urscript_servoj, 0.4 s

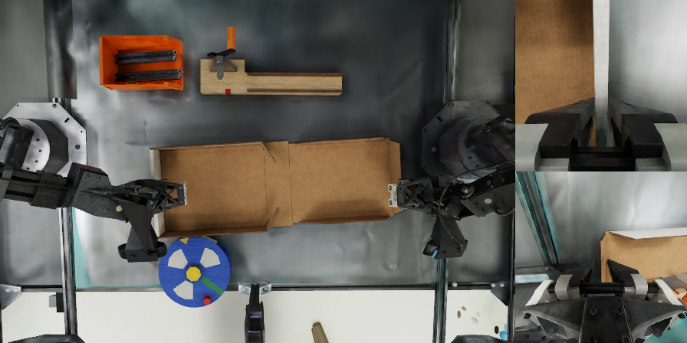R joints 43 -26 70 -11 37 -42, -92 -330 33, -1 19 -98, -5 98 19, 29. L joints -21 0 46 2 44 64, -94 215 28, 0 0 -100, -5 100 0, 8. Camera -22 5 864, -3 -1 -100, 0 -100 1
servoj([0.7447, -0.4471, 1.2280, -0.1974, 0.6526, -0.7246]) # right
rq_move(119) # right
servoj([-0.3676, 0.0005, 0.7949, 0.0334, 0.7731, 1.1147]) # left
rq_move(217) # left

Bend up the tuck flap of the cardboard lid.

servoj([0.7505, -0.3649, 1.2473, -0.2226, 0.5734, -0.6883]) # right
rq_move(114) # right
rq_move(255) # left
